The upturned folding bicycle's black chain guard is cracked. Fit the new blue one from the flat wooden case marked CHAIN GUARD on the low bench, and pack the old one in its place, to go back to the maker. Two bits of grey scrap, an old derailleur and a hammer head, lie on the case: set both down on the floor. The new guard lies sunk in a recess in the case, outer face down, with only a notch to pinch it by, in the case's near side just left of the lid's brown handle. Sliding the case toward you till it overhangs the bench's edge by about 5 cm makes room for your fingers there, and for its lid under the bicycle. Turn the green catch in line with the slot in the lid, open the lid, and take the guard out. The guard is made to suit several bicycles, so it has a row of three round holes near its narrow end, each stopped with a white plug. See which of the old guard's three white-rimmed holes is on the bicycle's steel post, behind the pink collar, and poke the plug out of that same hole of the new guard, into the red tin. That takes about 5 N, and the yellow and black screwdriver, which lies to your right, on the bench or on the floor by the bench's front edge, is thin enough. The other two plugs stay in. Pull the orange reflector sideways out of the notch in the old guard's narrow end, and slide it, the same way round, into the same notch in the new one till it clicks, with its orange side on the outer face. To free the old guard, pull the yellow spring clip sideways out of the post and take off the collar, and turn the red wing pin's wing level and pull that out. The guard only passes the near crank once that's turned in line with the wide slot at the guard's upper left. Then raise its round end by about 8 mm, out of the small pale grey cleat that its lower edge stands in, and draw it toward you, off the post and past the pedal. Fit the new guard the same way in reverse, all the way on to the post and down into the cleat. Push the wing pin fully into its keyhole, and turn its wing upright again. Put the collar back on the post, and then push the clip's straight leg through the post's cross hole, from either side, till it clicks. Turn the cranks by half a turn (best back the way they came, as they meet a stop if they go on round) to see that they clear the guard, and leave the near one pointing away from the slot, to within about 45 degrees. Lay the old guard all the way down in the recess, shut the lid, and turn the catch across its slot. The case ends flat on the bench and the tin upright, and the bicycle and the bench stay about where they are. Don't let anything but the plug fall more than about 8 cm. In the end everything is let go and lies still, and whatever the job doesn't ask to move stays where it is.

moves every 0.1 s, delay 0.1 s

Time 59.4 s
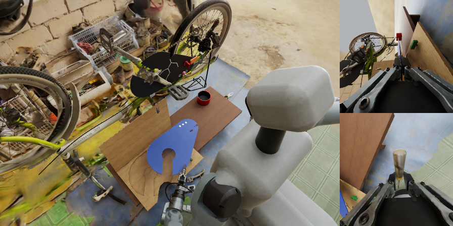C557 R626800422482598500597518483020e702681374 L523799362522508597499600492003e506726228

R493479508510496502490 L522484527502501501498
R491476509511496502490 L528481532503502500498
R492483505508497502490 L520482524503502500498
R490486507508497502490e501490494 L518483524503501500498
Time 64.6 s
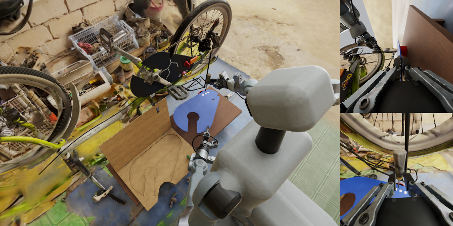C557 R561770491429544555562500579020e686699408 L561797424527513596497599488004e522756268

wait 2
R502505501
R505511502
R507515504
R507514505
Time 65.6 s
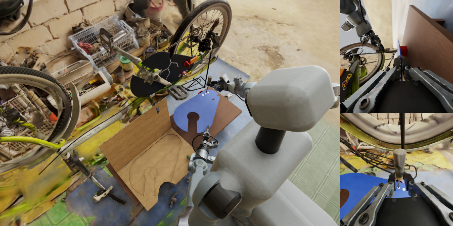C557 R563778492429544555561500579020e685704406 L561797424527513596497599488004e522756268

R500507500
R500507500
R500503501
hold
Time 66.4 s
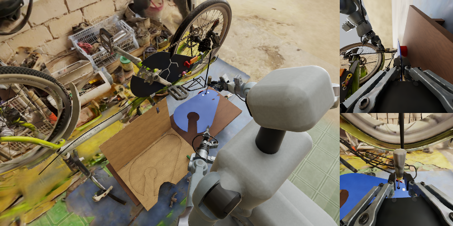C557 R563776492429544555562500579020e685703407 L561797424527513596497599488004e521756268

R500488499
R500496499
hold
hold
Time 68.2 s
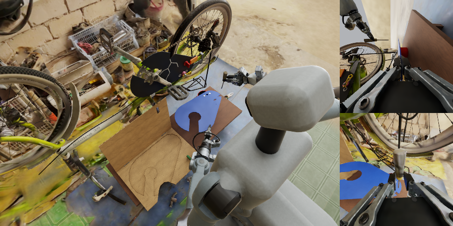C557 R585759485423547542541487590020e698690388 L563790422528516595500599483003e520755265

R528502486505489495490 L509476496495503489498
R533504487505490495490 L509474497495504489498
R533504488505491495490 L508474498496503489498
R533503485505489495490 L507476497496503489498
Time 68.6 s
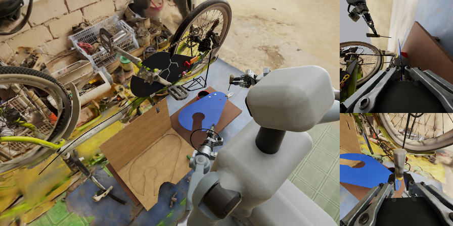C557 R595760479420550534526478594020e700689382 L567784419534521592513596474003e519754263

R533503487504490495490 L507479497496503490498
R533503488505491495490 L507479498495503489498
R533503485505490495490 L508478498494503488498
R532504486504490495490 L507478498496502490498
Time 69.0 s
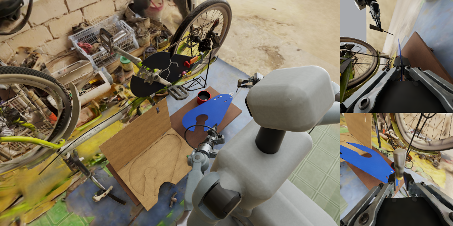C557 R607761472419553524509470595020e701687377 L570780417542524588526589463003e519754263

R532506487505490494490 L507478499496502489498
R533507485506490493490e502501488 L509479498494503488498
R529507485505492494490e501502487 L508480499495502490498
R526509486505492493490 L507478500495502490498
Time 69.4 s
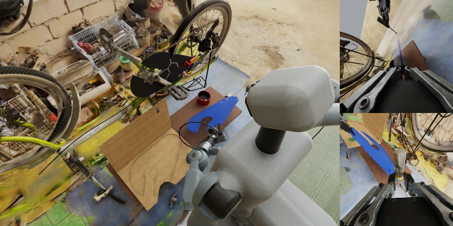C557 R619763465421559516491463593020e702686373 L574775415549526583538579452003e519754263

R526514482506490491490 L508478499493502488498
R523513485505493492490 L506480501495501490498e507503505
R520516484505494491490e500507482 L507480501495501490498
R518520481507493489490e500509478 L509481499492501488498
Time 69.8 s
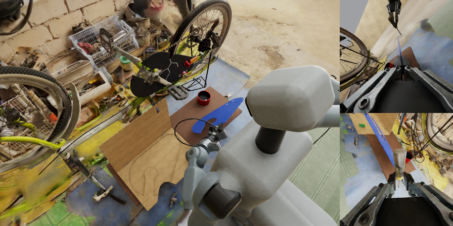C557 R629769458427567511475458587020e703685368 L577771413555528578548567443003e521755265

R511514485506495492490 L507482499494501490498
R507516485506496491490 L507481500494501490498
R509524482507495488490 L508482500492501489498
R506520483505497491490 L507482502495501491498
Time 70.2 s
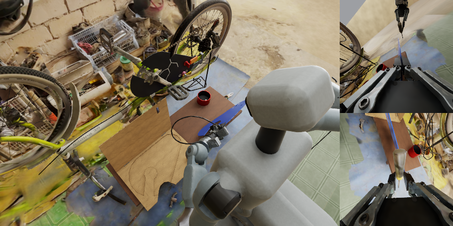C557 R636777452438577513462455581020e702688361 L581767412561530573556550433003e523756267

R503521484505498491490 L506482502494501491498e497502510
R505527483507497488490 L508483500491501489498e496502512
R501522484505498491490 L507483500494501492498
R499521484505498491490 L508484501493501491498
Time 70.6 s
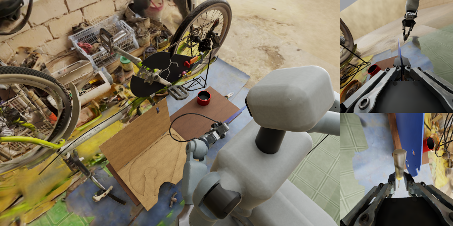C557 R639787446450585518451455575020e702689353 L584764411566530568560532427003e523757271

R503527483507497488490 L508485501491501489498
R500523483505498491490 L506486502493500492498e496502511
R498523484505498491490 L504490503492500493498e492501512
R501527484506497488490 L505490503490501491498
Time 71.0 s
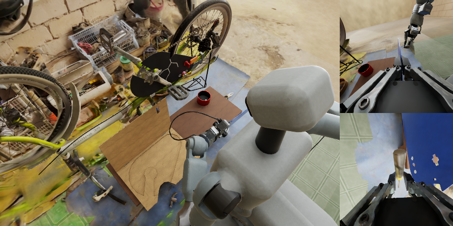C557 R641796441464590525442457569020e701691347 L587761410571531564563514423003e523758274

R498524482504498491490 L505490503492501492498
R497525484504498491490 L500496506491500494498
R500530485505498488490 L499500507488500495498e491501519
R497528484504498490490 L498499508490500495498e487500518
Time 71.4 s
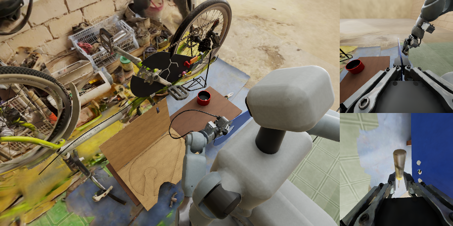C557 R644807436479593532433463564020e700693345 L588761410575533557562494422003e523759280

R494528484502497491490 L494506512491500499498
R495532486502497489490 L489516515489499502498
R495533486502498489490 L488516516489499503498
R494535487501498489490 L488519515490500503498e476494526
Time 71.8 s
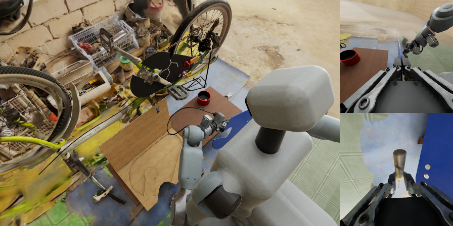C557 R643819431493593536425471560020e699699348 L585766414575542552563481425003e516758289

R492536488499498489490 L488523516492500503498e444481529
R491537490499498489490 L485530516491500505498
R493524494499498493490 L489521509494501505498
R492525494498499493490 L493520507498501504498
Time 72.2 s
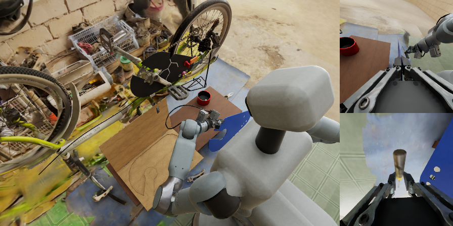C557 R641832427507593536420483558020e695711355 L580776420573551546564473429003e500751299

R494531496499499489490 L497523506498501501498
R489537493498498489490 L495528507497500501498e491493512
R491526494498499493490 L497517507e488491511
R495526497499500496490 L497518506
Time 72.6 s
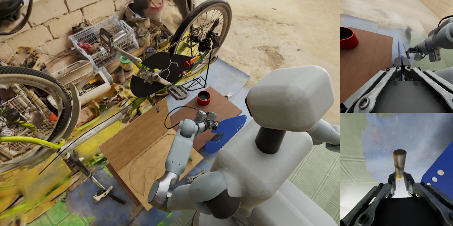C557 R639843425519592535417496556020e688723360 L578786422572555543565471429003e495748303

R498530499500500497490 L499520505
R499531497 L499521503
R499525498499500498490 L500515503e496496506
R500517499 L502509503e493494507
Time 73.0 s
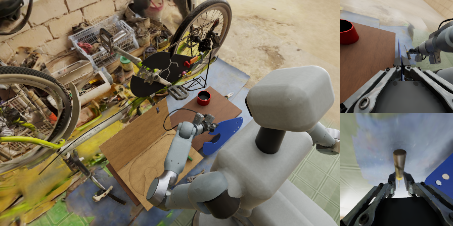C557 R638854424522591534417499556020e683730360 L576795423571555543565472430003e493747304

R499508499 L500508504
R500503499 L499507505
L500506504
L501503504
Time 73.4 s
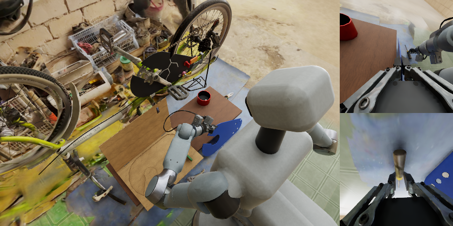C557 R638856424523591534417500556020e681732361 L575800423571556543565472430003e492746306

L501501504e495495508
L501502504e493494508
L500504503
L499506503
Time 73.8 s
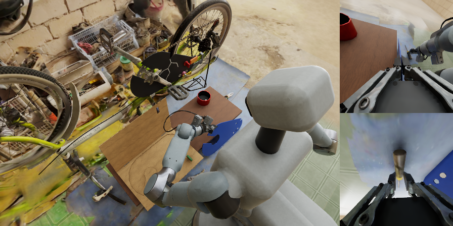C557 R638857424523591534417500556020e681732361 L576801424572554543564471429003e491745308

L499507502
L499506500
L499505499e497497503
L499505499e497497503
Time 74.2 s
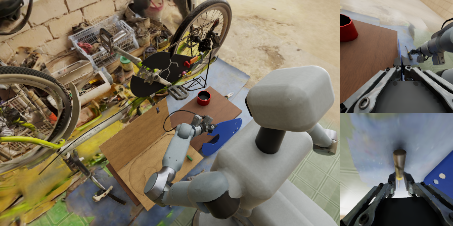C557 R638857424523591534417500556020e681732361 L576801426572554544564472429003e490744308

L499505498
L499505499
L499505499
L499505499
L499505499
L499505499
L499505499
L499505499
L499505499
L499505498
R500500500500500499528 L499505498499500501527
R500500500500500499528 L499505499499500501527
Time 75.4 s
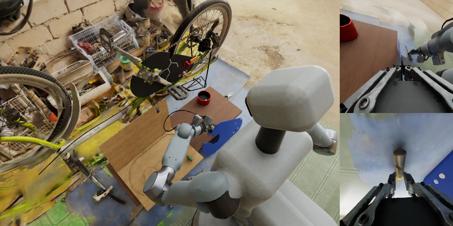C557 R638857424523591534417500556021e681732361 L575802425572554544564472429005e490744309

R500500500500500500524 L501502500500500500522
R501500500500500500508 L502496501501500499507
L502496501
L501497501
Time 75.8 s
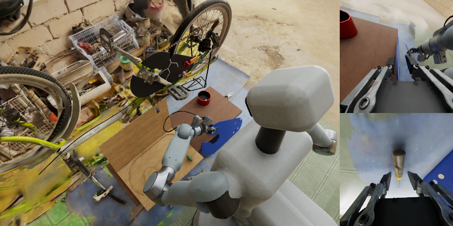C557 R637857424523591534417500556047e681732361 L575803425571555543565472429029e490744309

hold
hold
R497476495 L494477503501501501500
R492453489499499501500 L488454506502501502500
R489440498496496504500 L484442506508502506500
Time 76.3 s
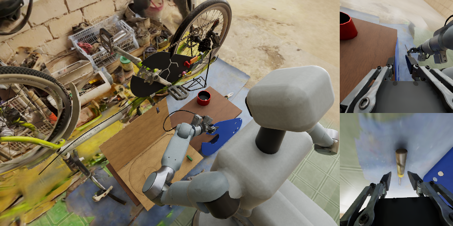C557 R638851422524591533417502556047e683729361 L574798425571556543565472429029e488742308

R493439507493494505500 L486445501513503510500
R497437516493493505500 L489451496514504513500
R497437515493493505500 L491452495515504513500e474477495
R497438516494493505500 L491453495515504513500e474475495
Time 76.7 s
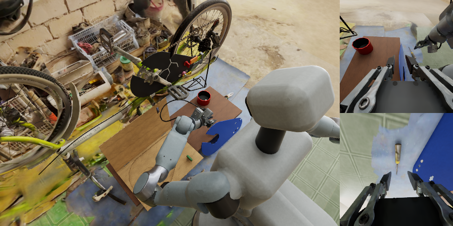C557 R636828424516596523413502550047e693714367 L567778426564558550565494424029e479736306

R497438516494493505500e517454515 L490456493514505513500
R493439517496494507500e514460506 L491456494514505513500
R489440520498494509500 L490457494515504513500
R484442520501496511500 L490457493515504513540
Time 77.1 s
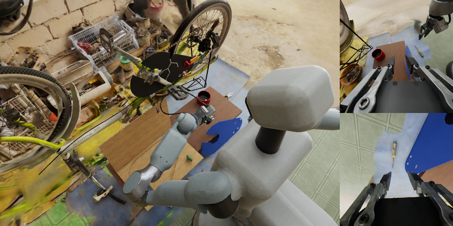C557 R633804429504599515409498541047e699699370 L562761424556558559559521422029e470726304

R481443522503498513500 L489458493514504513540
R474447521505499515500e503494481 L487459494514504513540e480470495
R471449524507500516500e501497482 L486461494514504513521e480469492
R468451521508500517500 L484464493514504514510
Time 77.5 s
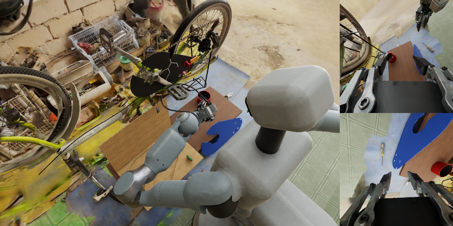C557 R623782436484597518410478538047e701696363 L557744422549555568549547426074e463717301

R467451522509500518500 L483466492515504513500
R470458519508500516500 L484474493512504511500
R476466517506500513500 L485481494509503509500
R478470514505500511500 L486483495508502508500
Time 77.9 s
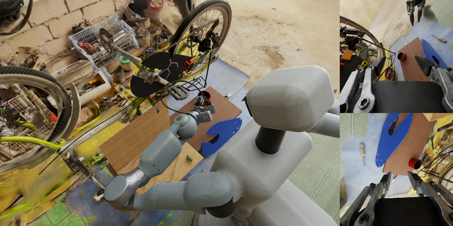C557 R611765444463589527418455535047e700699357 L550732420544549575535567435079e458707295

R485478510504501508500 L491489496506501506500
R485478510504501508500 L490490496506502506500
R480474511504500510500 L486489495507502507500
R477470513505500512500 L481488496508502508500
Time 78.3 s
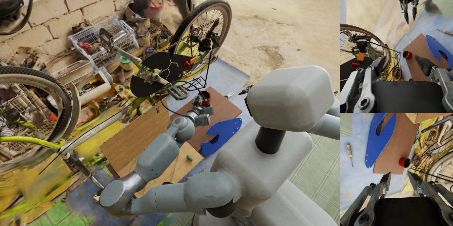C557 R604756448452582532425443533047e699702356 L545727418541546579527577442079e456703290

R485478509504500508500 L488491496506502506500
R486479509504500508500 L485493497506501506500
R481474511505500511500 L482493495508502507500
R478470513505500512500 L478493495508502508500
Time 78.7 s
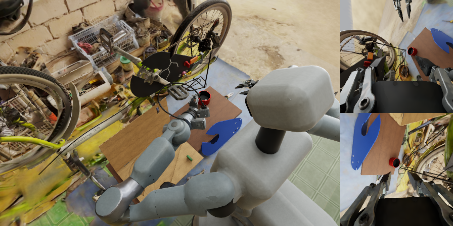C557 R597746452441572536433431529047e697705356 L539722417539541582517585450079e455699282

R485479510503500508500 L485496496505501505500
R484479510504500508500 L483497496506501505500
R480475511504500510500 L478497495508502507500
R476472511504500512500 L473500494507501508500
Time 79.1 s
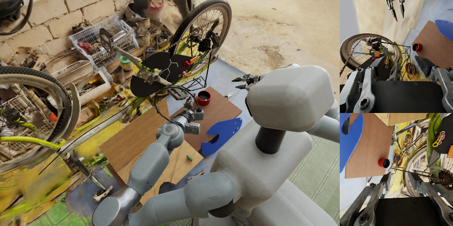C557 R590736456433562540443422525047e696709358 L532720415538535585508591459079e455695274

R483480509503500509500 L480501496505500505500
R481482508503499508500 L480501496505501505500
R475479510504498510500 L476501495507502507500
R472476510505498512500 L470501495508501508500e508498477
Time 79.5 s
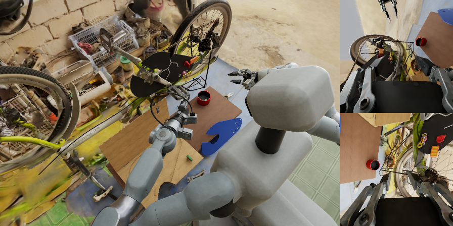C557 R581728460424550542454413521047e694713361 L523718413537530588498595468079e457692265

R481484507503499508500 L479502496505500505500e506501484
R479486506503498508500 L479500497505500505500
R472482508504497511500 L476499495507501507500
R468481508504497512500 L469500495508501508500
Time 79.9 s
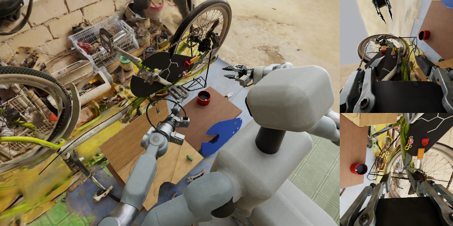C557 R572720463417537543466407515047e692716366 L515718411537524590489597478079e459691258

R479488505503498508500 L479502496505501505500
R478490504503497508500 L489503499
R471487506503496510500e494504522 L498502500
R467487506503495511500e492504527
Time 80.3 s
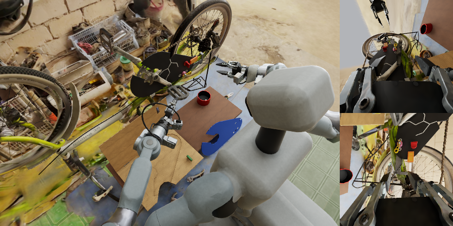C557 R562714466412523541479403509047e689720372 L508718410536521591483597484079e460689254

R477492505503496507500
R481494504502497506500
R481492503502497506500
R482493503502498505500
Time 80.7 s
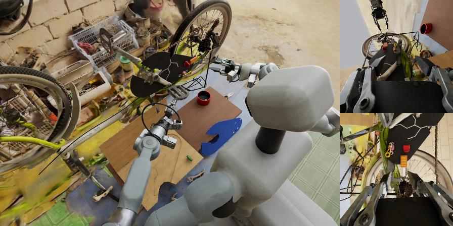C557 R552710468408511537489401504047e687721380 L508718410536521591483597484079e460689254

R486494503502498505500
R489495502501498504500
R491497502501499503500
R492496501
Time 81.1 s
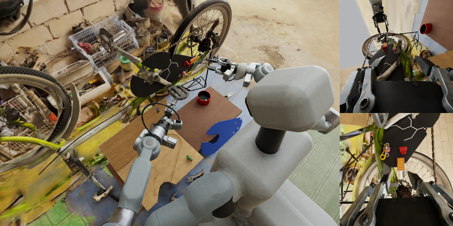C557 R547708469406505535495400502047e684723385 L508718410536521591483597484079e460689254

R493497501501499502500
R494496501
R494497501501499502500
R494497501501499503500
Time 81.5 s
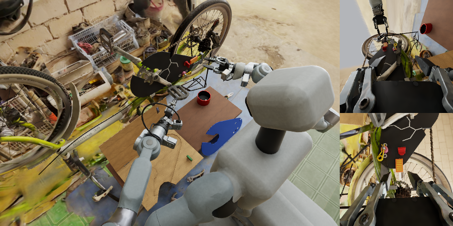C557 R544707469406502534498400501047e683723387 L508718410536521591483597484079e460689254

R496499500
R498499500
hold
hold
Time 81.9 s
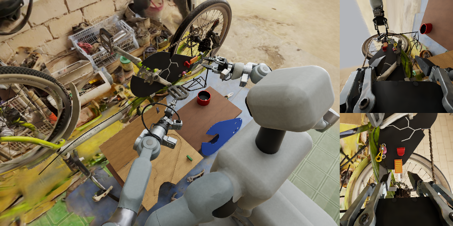C557 R543707470406500533500400500047e682724388 L508718410536521591483597484079e460690255

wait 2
R488501502 L502504513
R476502505500499501500 L505507526
R474501505 L508507530
R480500506 L507505525
R484499505 L506504520
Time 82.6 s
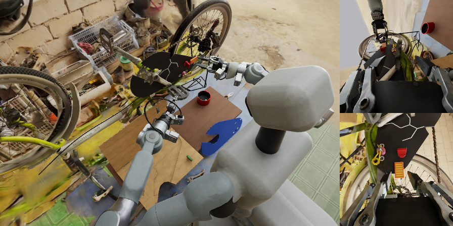C557 R535707471406499533501400500047e679725394 L511720419536521591483597484079e458695264

R491500503 L502502511
R497500501 L502501509
L502502510
L504501510
